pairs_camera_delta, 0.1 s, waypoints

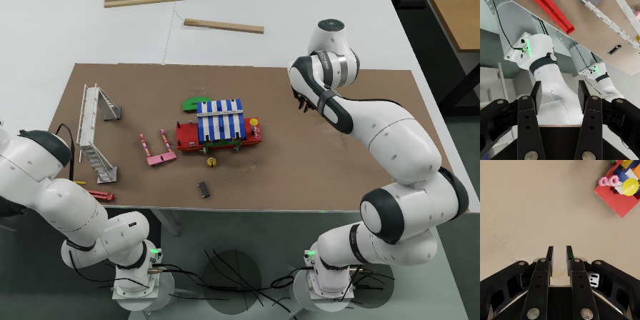R 235 -193 1057, -2 46 89, -73 -61 31, 20. L -696 38 993, 70 56 44, 60 -79 5, 47. Camera 1126, 2 -46 -89

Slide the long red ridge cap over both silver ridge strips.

R: position x=+0 y=+0 z=+1 rotation rx=+0.0 ry=+0.0 rz=+0.3 grip=-1 | L: position x=-11 y=+27 z=+53 rotation rx=-8.0 ry=-4.3 rz=-10.5 grip=-1
